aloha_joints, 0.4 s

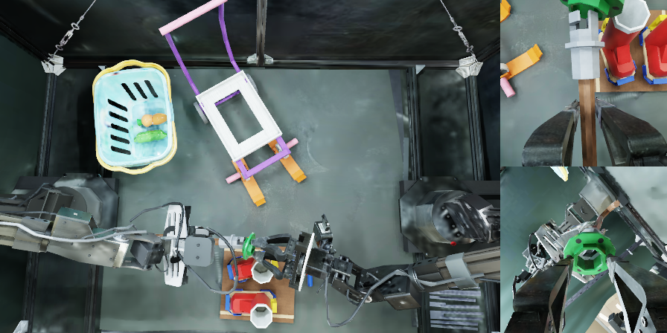R joints 25 4 40 64 -49 89, -70 2 198, 29 93 -24, -67 2 -75, 33. L joints -14 -15 41 17 29 -27, -59 108 171, 0 -60 -80, -100 0 0, 12. Camera 3 7 866, 15 2 -99, 1 -100 -1
[-0.236, -0.268, 0.714, 0.305, 0.503, -0.467, 0.20, 0.444, 0.074, 0.700, 1.120, -0.857, 1.548, 0.55]

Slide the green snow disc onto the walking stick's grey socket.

[-0.236, -0.268, 0.714, 0.305, 0.503, -0.467, 0.00, 0.427, 0.072, 0.700, 1.113, -0.842, 1.543, 0.00]
